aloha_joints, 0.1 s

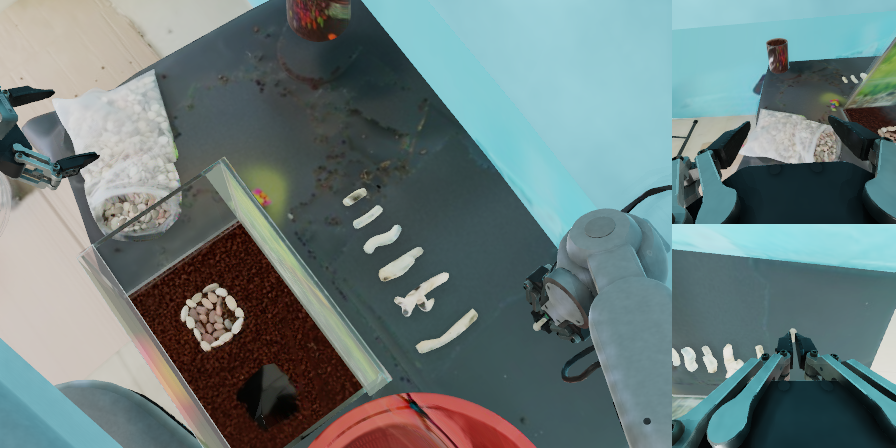R joints 9 45 -77 79 146 -29 49, 477 -255 59, 0 0 -100, -23 -97 0, 10. L joints 121 -50 -42 -113 -33 -1 7, 299 335 137, 79 -20 -58, -25 -97 0, 100. Camera 145 -198 1096, 25 20 -95, 63 -78 0
[2.103, -0.878, -0.739, -1.969, -0.571, -0.016, 0.130, 1.00, 0.155, 0.789, -1.351, 1.383, 2.549, -0.502, 0.858, 0.10]

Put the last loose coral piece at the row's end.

[2.103, -0.878, -0.739, -1.969, -0.571, -0.016, 0.130, 1.00, 0.153, 0.811, -1.349, 1.385, 2.565, -0.485, 0.879, 0.00]
